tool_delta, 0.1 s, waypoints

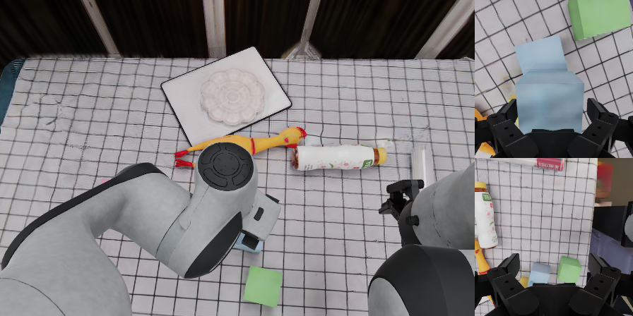R 235 531 74, 0 100 1, 1 1 -100, 85. L -14 731 143, -2 100 -2, -47 -2 -88, 85. Camera 857, 1 93 36, 100 -1 0

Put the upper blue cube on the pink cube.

L501497506503501501500
